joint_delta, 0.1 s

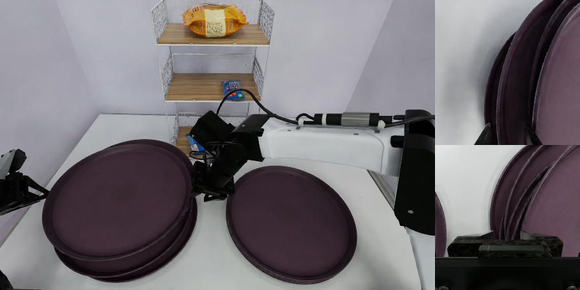R joints 57 124 104 -46 -12 56, 251 51 119, 4 46 -89, -7 89 46, 37. L joints 32 62 37 -44 32 10, 234 443 128, 52 -27 -81, 16 -90 41, 29. Camera -84 5 589, 75 0 -66, 1 -100 1

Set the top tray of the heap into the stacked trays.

R497504498582512502501 L497497498494558502501
